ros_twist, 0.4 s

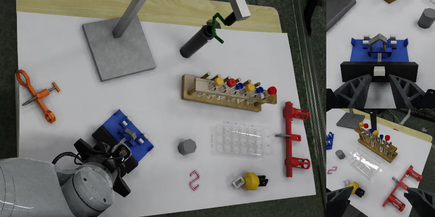R 169 -523 242, 59 33 -74, 49 -87 0, 79. L 258 -30 47, 40 -47 -79, -76 -65 0, 26. Camera 149 203 924, 22 -38 -90, -10 -93 37

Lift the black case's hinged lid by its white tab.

right_twist: {linear: {x: 0.000, y: 0.000, z: 0.000}, angular: {x: 0.00, y: 0.00, z: 0.00}}
right_gripper: {position: 0.079}
left_twist: {linear: {x: 0.006, y: -0.007, z: 0.004}, angular: {x: 0.56, y: 0.47, z: 0.01}}
left_gripper: {position: 0.027}
